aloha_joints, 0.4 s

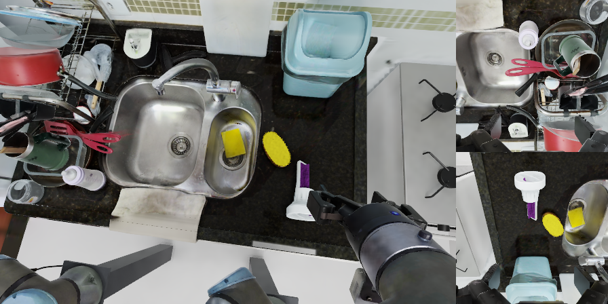R joints 44 -128 111 -95 -72 -40, 364 -368 427, 47 -1 -88, 3 100 0, 88. L joints 72 -126 112 -103 -82 -15, 374 363 426, 46 0 -89, 1 100 1, 88. Camera 303 -196 887, 23 9 -97, 13 -99 -6
[1.256, -2.198, 1.956, -1.796, -1.435, -0.254, 1.00, 0.768, -2.234, 1.944, -1.656, -1.248, -0.702, 1.00]

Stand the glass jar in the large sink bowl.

[1.425, -2.175, 2.079, -1.855, -1.520, -0.106, 1.00, 0.768, -2.234, 1.944, -1.656, -1.248, -0.702, 1.00]
